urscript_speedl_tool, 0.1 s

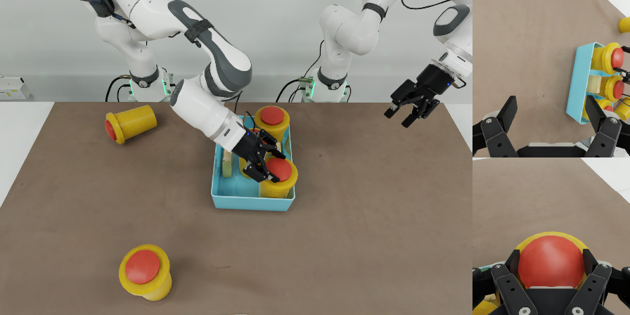R 129 700 474, 78 58 -24, -30 1 -95, 76. L 449 623 584, -50 81 -32, -82 -56 -12, 88. Camera 868, 1 81 59, 100 -1 0

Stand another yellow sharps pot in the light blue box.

speedl(in_tool([-0.003, 0.001, -0.002, 0.00, 0.00, 0.00]), a=5) # right
rq_move(152) # right
speedl(in_tool([0.000, 0.000, 0.000, 0.00, 0.00, 0.00]), a=5) # left
rq_move(0) # left
